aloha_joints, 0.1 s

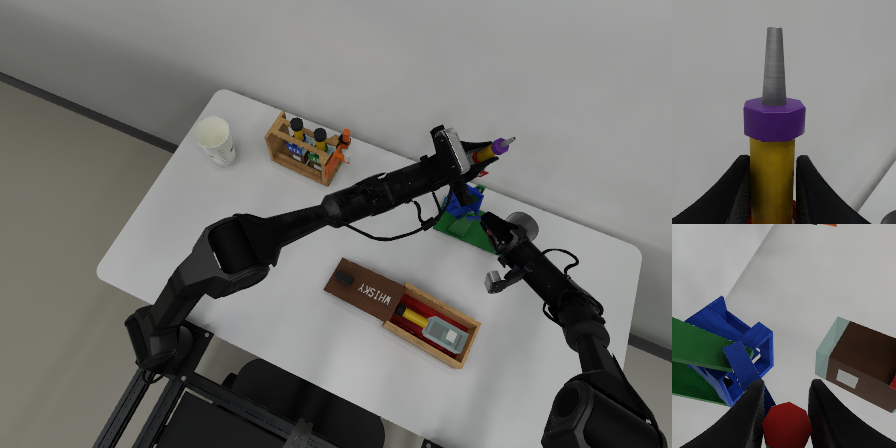R joints -9 119 -67 -80 -62 -58, 474 -189 164, 56 79 -24, -2 30 95, 22. L joints -37 132 -112 21 -17 -5, 537 -120 285, 73 -68 -1, -66 -71 -25, 20. Camera 109 -19 869, 31 14 -94, 42 -91 0
[-0.649, 2.311, -1.952, 0.372, -0.305, -0.080, 0.20, -0.153, 2.079, -1.172, -1.397, -1.082, -1.011, 0.22]

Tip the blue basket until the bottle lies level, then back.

[-0.691, 2.368, -1.970, 0.322, -0.384, -0.043, 0.00, -0.181, 2.046, -1.142, -1.429, -1.099, -1.001, 0.22]
